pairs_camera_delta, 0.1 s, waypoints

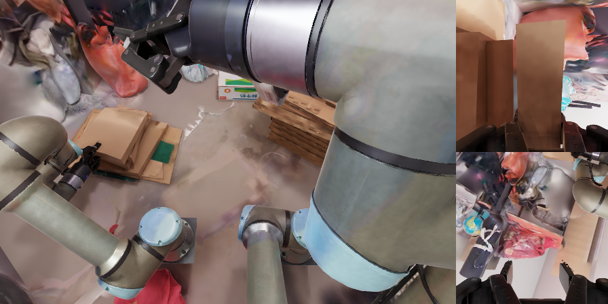R -95 -150 281, -76 -36 54, -48 87 -9, 60. L -569 -16 1160, 26 -72 65, 5 -66 -75, 39. Camera 1202, 1 -49 -87

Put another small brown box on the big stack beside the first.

R: position x=+0 y=+0 z=+0 rotation rx=+0.0 ry=-0.1 rz=-0.1 | L: position x=+34 y=-46 z=-70 rotation rx=+0.3 ry=+0.3 rz=+0.1 grip=-39
